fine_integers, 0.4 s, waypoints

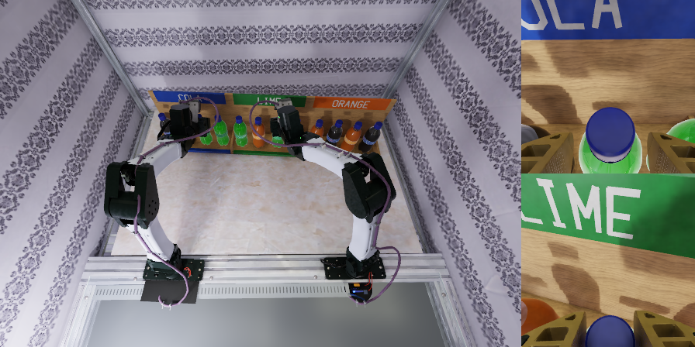R 521 -65 172, 88 18 -44, 20 -98 0, 29. L 531 253 159, 86 -7 -50, -8 -100 0, 47. Camera -104 1 848, 49 1 -87, 0 -100 -1
52068,-6466,17203,-25671,-2524,-16025,2939,53148,25265,15920,26830,-1091,15546,4724

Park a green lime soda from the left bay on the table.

51923,-6433,18187,-25671,-2679,-15989,4844,54274,25112,16838,26366,-1034,16210,4766
